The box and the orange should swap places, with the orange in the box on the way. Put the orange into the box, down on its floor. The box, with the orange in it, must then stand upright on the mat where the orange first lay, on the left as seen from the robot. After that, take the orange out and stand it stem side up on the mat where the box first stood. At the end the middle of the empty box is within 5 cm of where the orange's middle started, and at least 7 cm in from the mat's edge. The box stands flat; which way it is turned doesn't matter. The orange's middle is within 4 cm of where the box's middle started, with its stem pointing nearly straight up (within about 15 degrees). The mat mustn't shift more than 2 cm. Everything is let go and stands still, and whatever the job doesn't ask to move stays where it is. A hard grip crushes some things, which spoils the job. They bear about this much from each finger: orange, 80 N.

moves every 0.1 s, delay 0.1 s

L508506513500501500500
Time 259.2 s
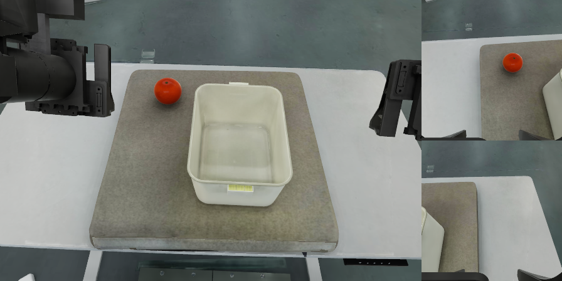C555 R578587317510569572599497490073 L451589328505569572600502490073

L515512526500502500500
L525522546500503500500
L534533563498504500500
L538540572497504500500
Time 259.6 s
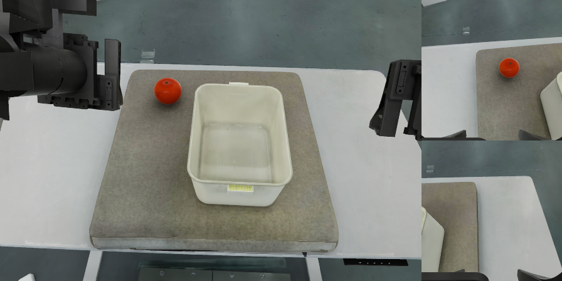C555 R578587317510569572599497490073 L455590335508568573599502487073

L538540574498503500500
L535538571500503499500
L533537568501503499500
L526538559501503499500
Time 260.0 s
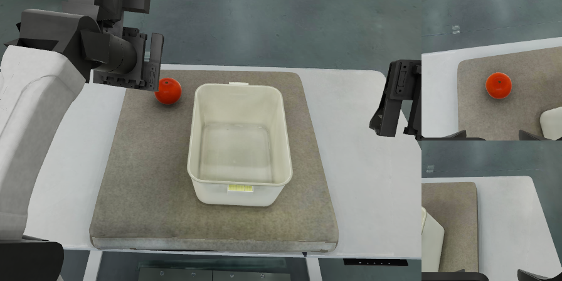C555 R578587317510569572599497490073 L467603357512570570598502481073

L522540551500503499500
L516537537
L513531529
L510521518
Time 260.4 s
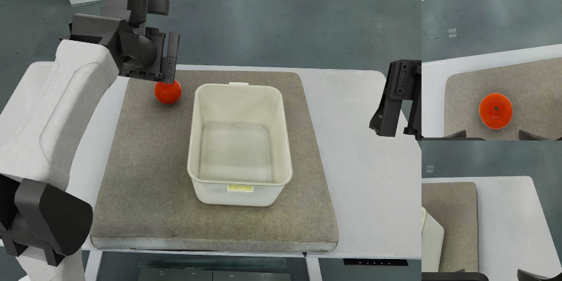C555 R578587317510569572599497490073 L471612371513570570598502480073

L509514511
L508512507
L507512506499503500500
L507514504498503500500
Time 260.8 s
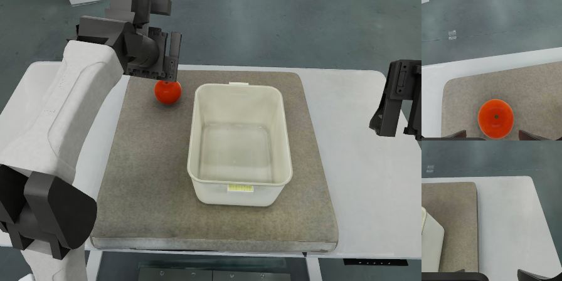C555 R578587317510569572599497490073 L472613374513568572598502480073

L507515503497503500500
L507516502497503500500
L506516502496502500500
L506516502496503500500
L506517501496503500500
L507517501496503500500
L506518501496502500500
L506518501496502500500
L506518501496503500500
L506518501496503501500
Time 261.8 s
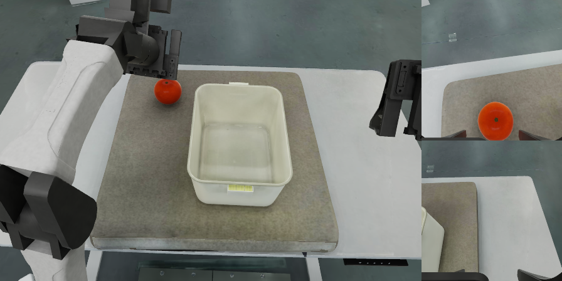C555 R578587317510569572599497490073 L472612375513567573598502480073

L506518501495502501500
L506518501495502501500
L506518501496502501500
L506520500495502501500
L506521499495502501500
L506521499495502501500
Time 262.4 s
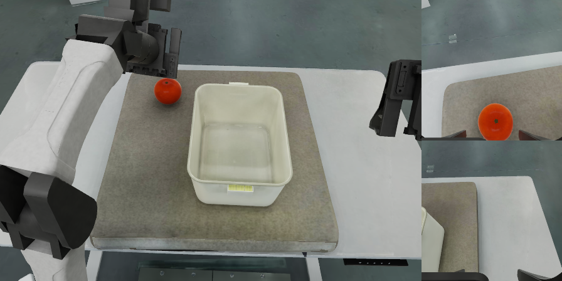C555 R578587317510569572599497490073 L472611375513566574598502480073

L506521500495502501500
L506521499494502501500
L506521499494502501500
L506521500495502501500
L506522503496497496500
L506524507497492491500
L508539512495492492500
L507551513494494494500
L507558515493495496500
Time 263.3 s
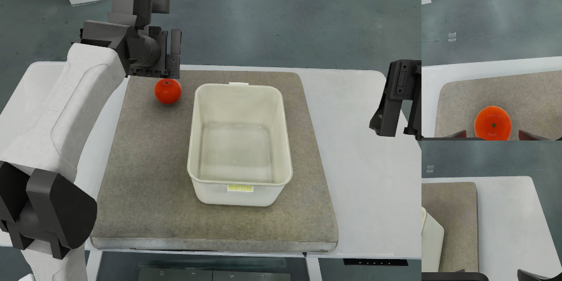C555 R578587317510569572599497490073 L473614377514565574599496485073

L507568516492496496500
L507569514491496497500
L506565511491496497500
L505552509493496497500
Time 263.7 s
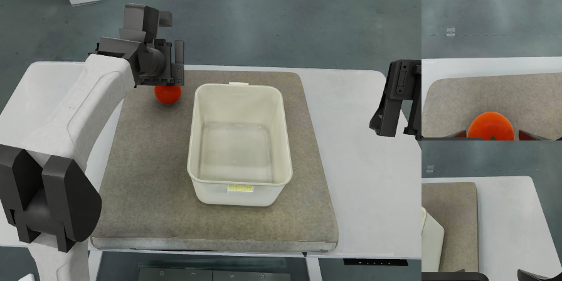C555 R578587317510569572599497490073 L475626381513567573599493489073

L504542506494497497500
L503536503494498498483
L502535500494498499483
L502536498493499499489
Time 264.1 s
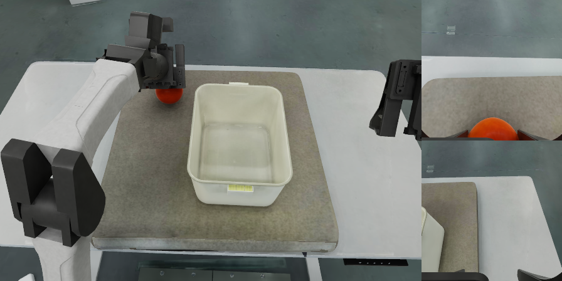C555 R578587317510569572599497490073 L475630384513566574599491491067

L502535498492499500490
L502535498492499500490
L502534498493499500490
L502517497493499500490
L502499497493500500490
L503472496496499500490
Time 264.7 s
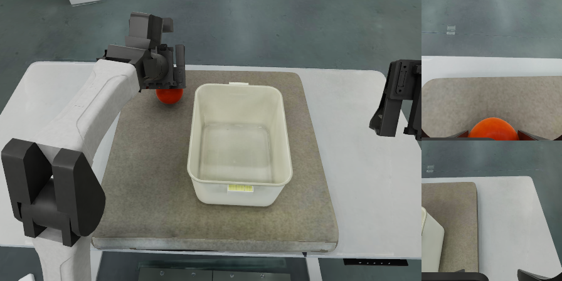C555 R578587317510569572599497490073 L475630384513566574599491491066

L504449493500498500490
L505436486506496500490
L508437482510494500490
L516451467507493501490
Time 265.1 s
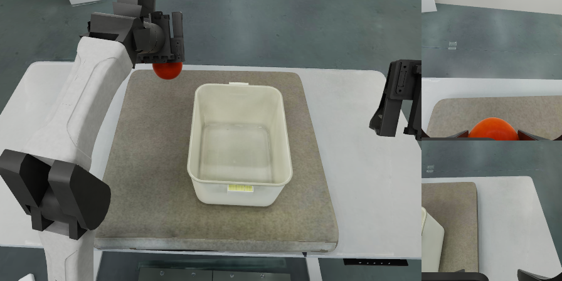C555 R578587317510569572599497490073 L477608386513557581599490492066

L523448455506493501490
L533455440502493501490
L539467430498493500490
L541485424493493501490
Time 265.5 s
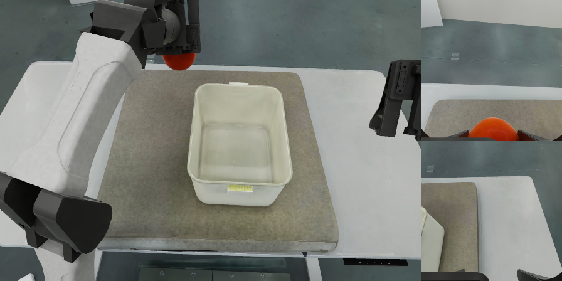C555 R578587317510569572599497490073 L487592374510550586599491494066

L539500424489492501490
L535513425488491503490
L532517427488490503490
L524518434491489503490
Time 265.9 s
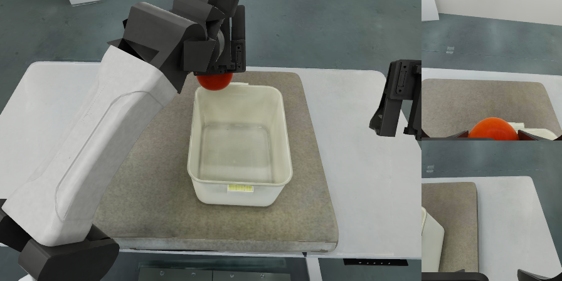C555 R578587317510569572599497490073 L506588352510554583599490495066

L518519441493489503490
L506519456496490503490
L499519469498490503490
L492514483499492503490
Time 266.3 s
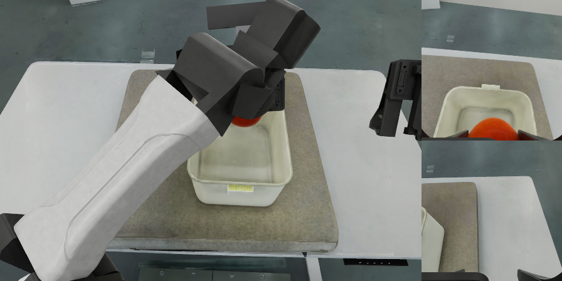C555 R578587317510569572599497490073 L517593335507559581600491499066

L491506492500493502490
L490501496501495501490
L492500496501496501490
L492500495
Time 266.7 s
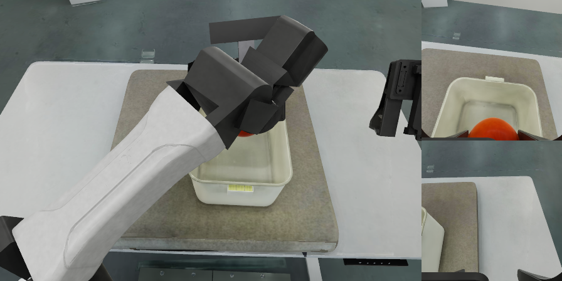C555 R578587317510569572599497490073 L517596333502559581600492503066

L494500496
L494500495
L495500495
L495500495
L495500495
L495500495
L495500495
L495500495
L495500495
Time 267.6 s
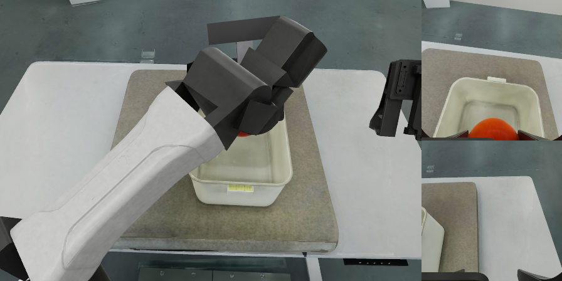C555 R578587317510569572599497490073 L516596333501559581600492505066

L496501496
L498502497
L498503499
L499503499
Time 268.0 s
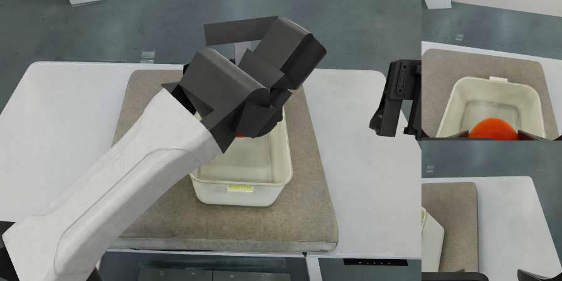C555 R578587317510569572599497490073 L515595332500558581600492506066

L499503499
L499503499
L499503499
L499503499
L499503499
L499503499
L499503499
L500505499499505506490
L501507500499509511490
L503520502499514518490
L505532504500518522490
L507556508499515517490
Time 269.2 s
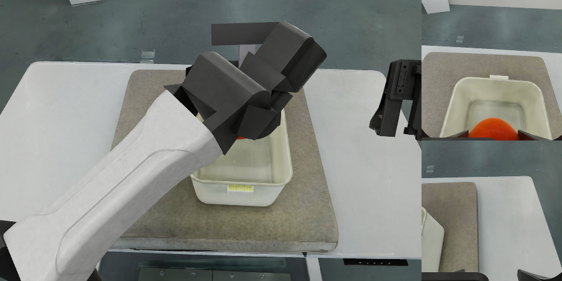C555 R578587317510569572599497490073 L514598332500559581600502499066

L508568512501511509490
L510561515503507501490
L514548519505505496490
L518526520507504492490
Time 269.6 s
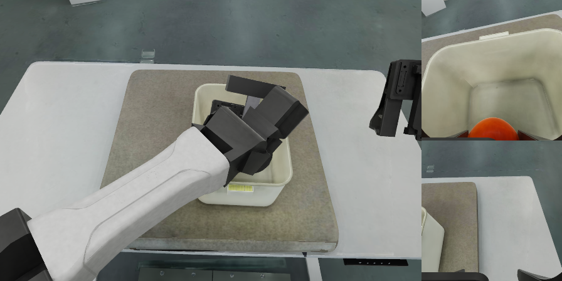C555 R578587317510569572599497490073 L512623330495564576597520489066

L517513519507503491490
L514509516505503492490
L510514513503503494490
L506514509501502496514
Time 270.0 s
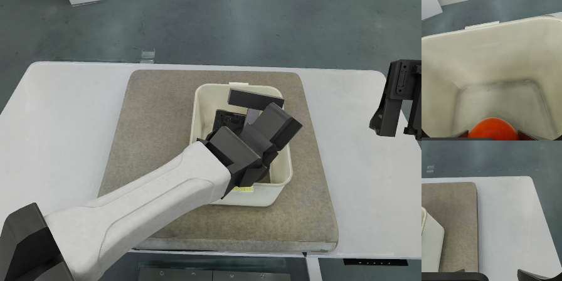C555 R578587317510569572599497490073 L515629333500560580598516489066

L504514507500502498509
L503514506498502499507
L502512505498502500500
L502511505498502500500
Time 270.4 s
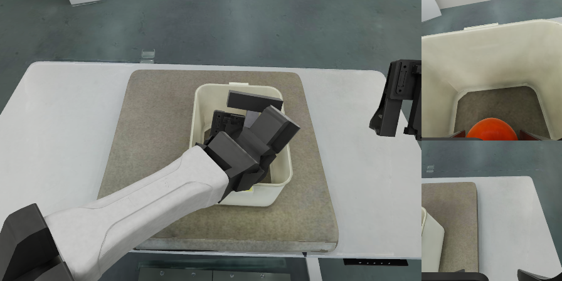C555 R578587317510569572599497490073 L516629334501558582598513489074

L502511505497502500500
L501512505497502500500
L501512504497502501500
L501512504497502501500
L501512504497502501500
L503495505497502501500
L505479505497502501500
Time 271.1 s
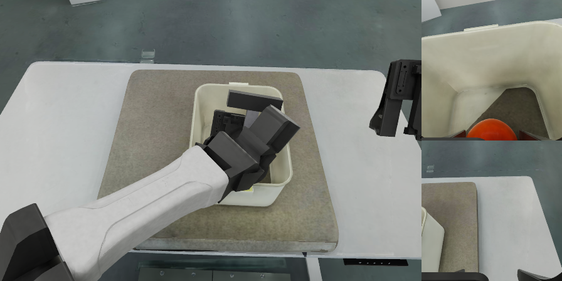C555 R578587317510569572599497490073 L516629334502558582599513489074

L503457501498501499500
L500447496499500499500
L495443489497498499500
L492439484497496499500
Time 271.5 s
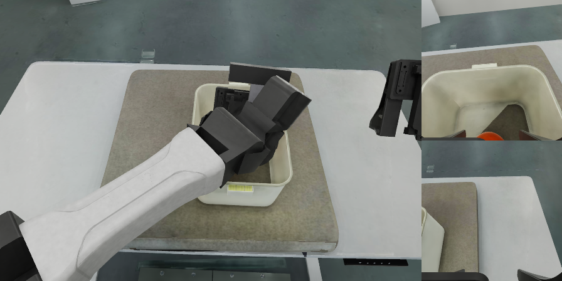C555 R578587317510569572599497490073 L519611336506553584599506489074

L474445489497495499485
L457460494496495501485
L442500498492497506478
L432517501492498507491
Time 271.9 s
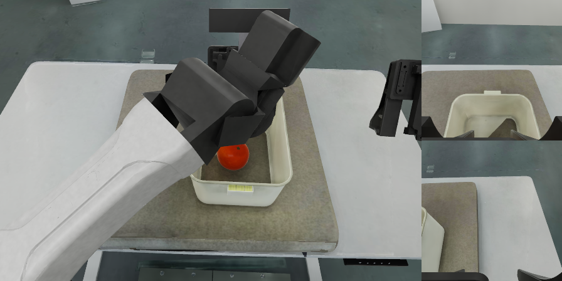C555 R578587317510569572599497490073 L513588335507548587600497494052

L444524499494500506484
L467522499497503503500
L494512503500505500500
L507508505500506499500
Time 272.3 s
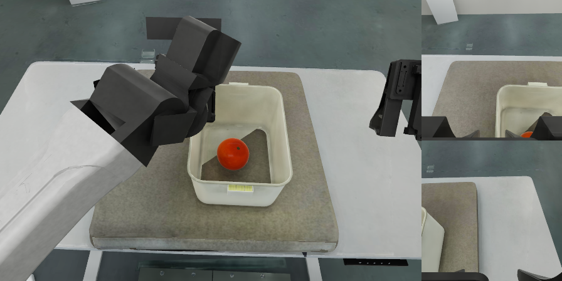C555 R578587317510569572599497490073 L492594334498554584600504500035

L510503506500505498500
L508502505500504499500
L506503503499504500500
L504504503499503500500
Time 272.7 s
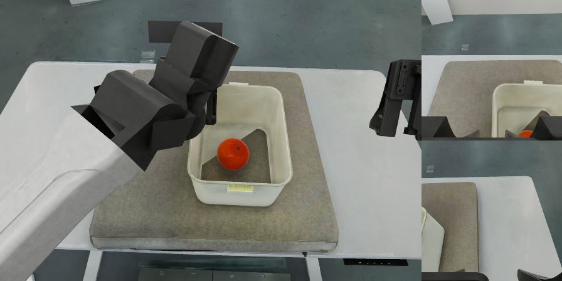C555 R578587317510569572599497490073 L494595334501554584600503497035

L504504503
L504503503
L504504503
L504504503
L504504503
L504504503
L503504503
L503503503
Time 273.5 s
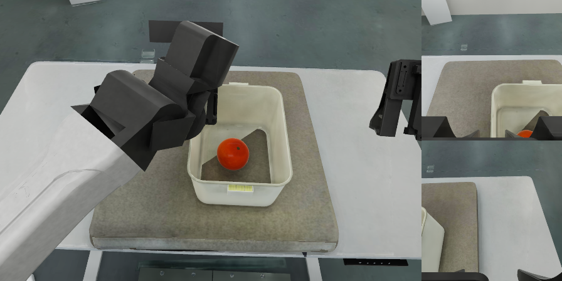C555 R578587317510569572599497490073 L494595334502554584600502496035

L502504503
L501504503
L501504503
L500504503
L500504503
L500504503
L501504502
L501504502
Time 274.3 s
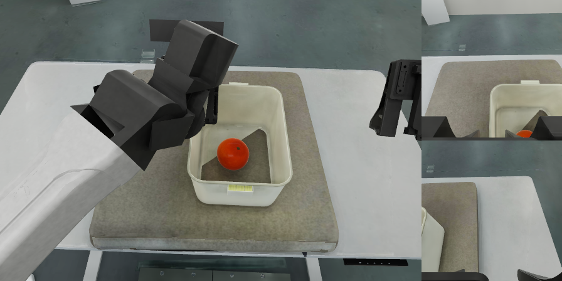C555 R578587317510569572599497490073 L495595334503554584600502495035

L501504502
L501504502
L501504502
L500516502
L499529503
L497538501499500501495
L496532500501500499495
L498512501505500496493
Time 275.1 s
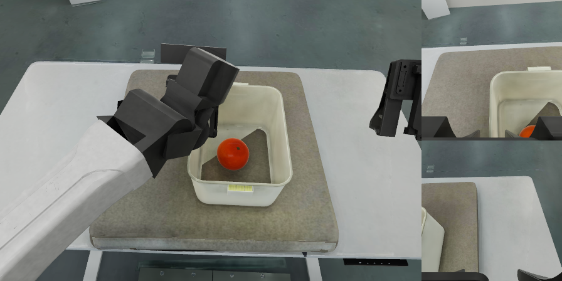C555 R578587317510569572599497490073 L494609335500559581600506495030

L500497502507500494500
L502491503507500494494
L501493501506500495494
L500494500504500497476
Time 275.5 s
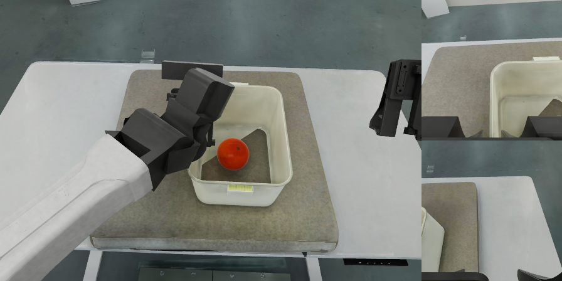C555 R578587317510569572599497490073 L494614335501557582600505495022

L499494498503500498481
L499490499503500498490
L498492499503500499494
L497493499503499499494
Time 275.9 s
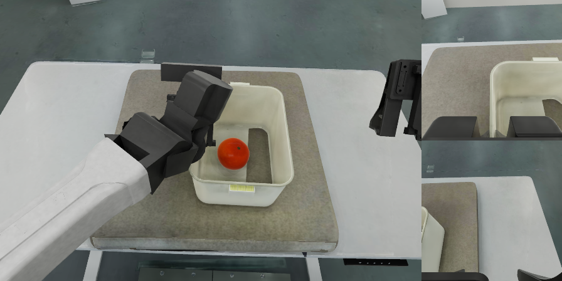C555 R578587317510569572599497490073 L495614335503557582600503494006

L496493499503499499495
L496483499504499496495
L497473499505499493495
L496460500506499489495
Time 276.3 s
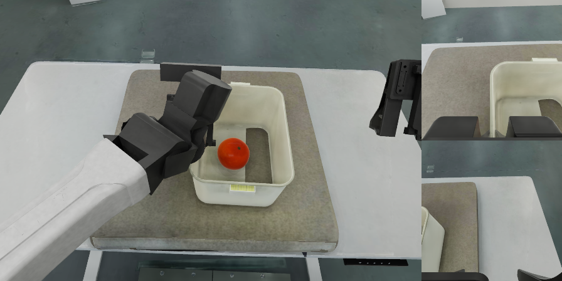C555 R578587317510569572599497490073 L495614335505556583600501493005

L495448500507498486496
L489442510508498485496
L481440519509499485496
L471451534508500487496
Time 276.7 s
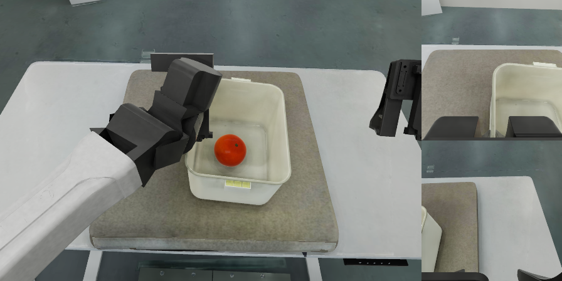C555 R578587317510569572599497490073 L493609337508556582600496493005

L467459545508503490496
L468467554507507492496
L473476560506510494496
L477479562506512494496
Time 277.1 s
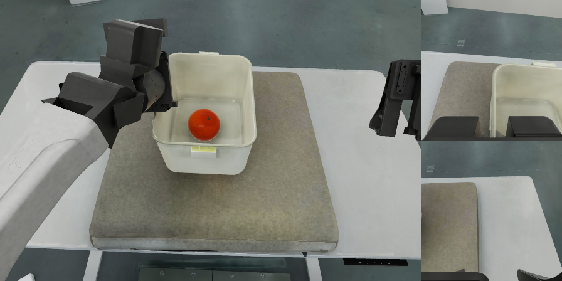C555 R578587317510569572599497490073 L477605351507556582600491497005

L479477562508513494496
L479471561509513494496
L477469560510512495496
L479469554509512495496
